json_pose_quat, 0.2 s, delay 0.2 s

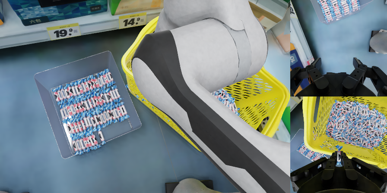R 358 -156 303, -9 -3 -100, -43 -90 6, 10. L 325 317 316, 0 2 -100, -100 0 0, 85. Camera 168 -22 830, 24 -17 -96, -4 -99 16
{"right": {"position": [0.358, -0.156, 0.303], "rotation": [0.023, 0.973, -0.224, -0.043], "gripper": 0.010}, "left": {"position": [0.325, 0.317, 0.316], "rotation": [0.005, -0.708, 0.706, 0.009], "gripper": 0.085}}

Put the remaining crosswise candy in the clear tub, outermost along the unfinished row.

{"right": {"position": [0.324, -0.104, 0.309], "rotation": [0.014, 0.989, -0.134, -0.066], "gripper": 0.000}}
